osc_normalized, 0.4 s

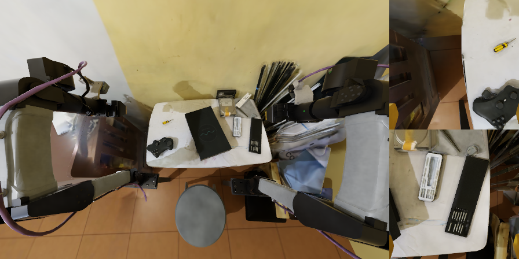R 278 -350 487, 42 4 -91, 7 -100 -1, 93. L 275 359 494, 45 0 -89, 2 -100 0, 93. Camera 27 -24 874, 41 5 -91, 6 -100 -3

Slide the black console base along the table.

[0.161, 0.206, -0.335, 0.073, 0.063, 0.777, -1.00, -0.165, -0.163, -0.253, 0.031, 0.058, -0.409, -1.00]
